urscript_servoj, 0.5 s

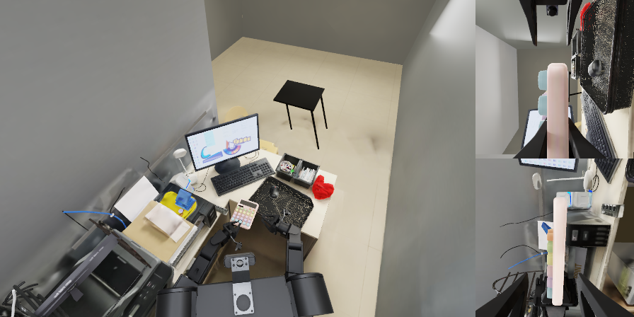R joints -3 3 -14 -95 -91 -9 69, 425 -145 197, 56 83 0, 1 0 -100, 46. L joints 9 -14 -34 95 -73 -5 20, 417 -17 190, 60 -80 -1, 0 1 -100, 15. Camera -113 0 1316, 66 -3 -75, -8 -100 -3
servoj([-0.0553, 0.0460, -0.2456, -1.6650, -1.5968, -0.1554, 1.1965]) # right
rq_move(138) # right
servoj([0.1485, -0.2506, -0.5857, 1.6629, -1.2824, -0.0809, 0.3464]) # left
rq_move(216) # left

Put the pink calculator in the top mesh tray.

servoj([-0.1208, -0.0263, -0.1618, -1.5814, -1.5280, -0.1235, 1.1121]) # right
servoj([0.1497, -0.2506, -0.5857, 1.6631, -1.2804, -0.0803, 0.3464]) # left
rq_move(255) # left
